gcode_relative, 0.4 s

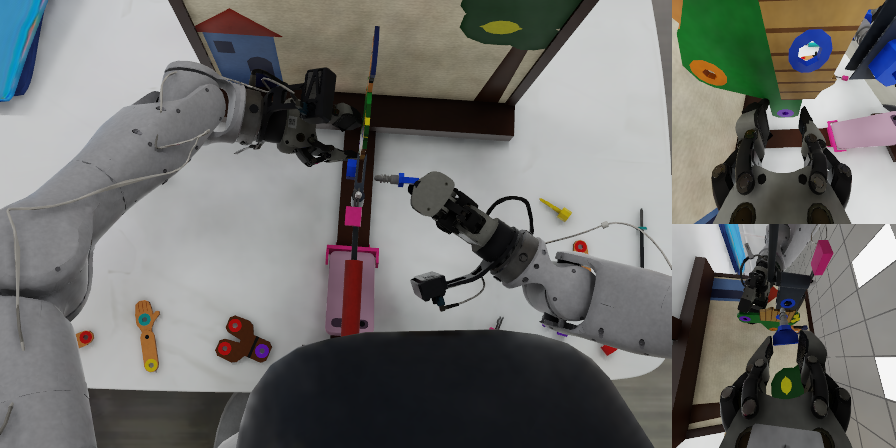R 382 -77 263, 54 83 15, -19 -5 98, 34. L 468 6 196, -8 -94 -33, -100 8 1, 37. Camera 193 31 1072, 17 0 -99, 1 -100 0

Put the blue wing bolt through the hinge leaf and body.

T1 G91 G1 X3.1 Y2.9 Z8.5 A-0.1 B-3.9 C0.0 S0.0
T2 G91 G1 X-0.2 Y0.2 Z-0.4 A0.1 B-0.1 C-0.1 S0.0
